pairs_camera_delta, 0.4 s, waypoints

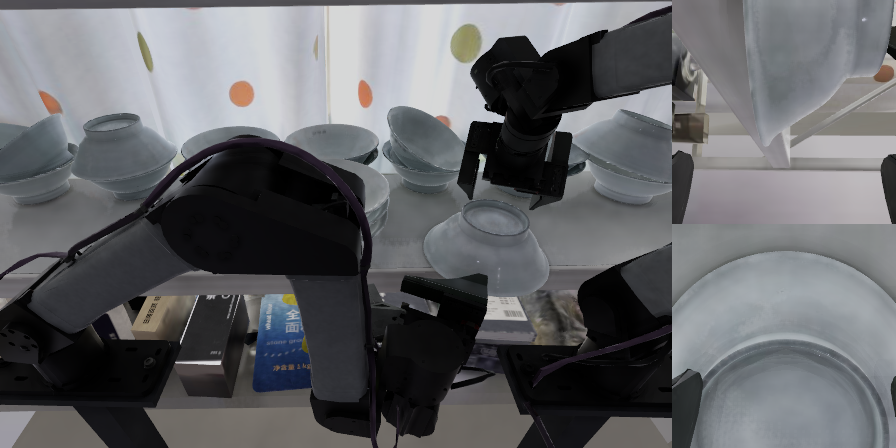R 270 -47 581, 28 24 93, 92 21 -33, 87. L 185 111 504, 41 -52 75, 4 -81 -58, 86. Camera 408, -1 -81 -59

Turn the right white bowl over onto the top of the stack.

R: position x=+3 y=-7 z=-3 rotation rx=+1.0 ry=+0.8 rz=-0.4 | L: position x=+0 y=+0 z=+0 rotation rx=-0.1 ry=+0.3 rz=+0.3 grip=+1
